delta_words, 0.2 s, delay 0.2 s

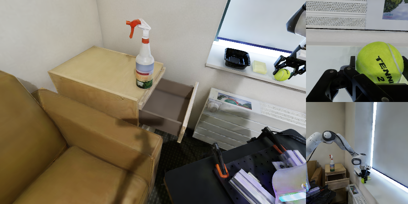R 732 408 686, -4 99 10, -93 -7 36, 70. Camera 482, 5 69 72, 100 -7 0

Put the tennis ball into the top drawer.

R left 1 up 4 near 1 close 51
